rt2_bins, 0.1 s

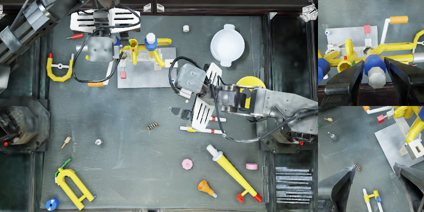R 74 -59 276, 16 66 -74, 93 -34 -10, 62. L 208 101 268, -27 0 -96, -4 100 2, 33. Camera 1 -5 857, 8 -2 -100, 0 -100 2

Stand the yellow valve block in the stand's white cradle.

0 128 128 128 128 128 128 0 128 128 126 128 128 128 255
